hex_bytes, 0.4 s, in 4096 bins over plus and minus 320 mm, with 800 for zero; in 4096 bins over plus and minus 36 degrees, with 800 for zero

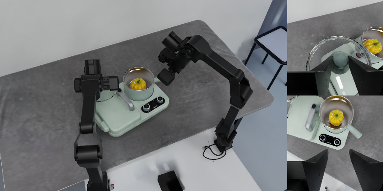R 118 899 793, -30 92 24, 60 -1 80, 41. L -193 944 780, -5 73 69, 100 0 7, 25. Camera 1184, 1 80 60, 100 -1 0

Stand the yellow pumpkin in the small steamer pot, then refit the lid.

80080080080080080083A8F8AE69BB61D7FAA08FFF
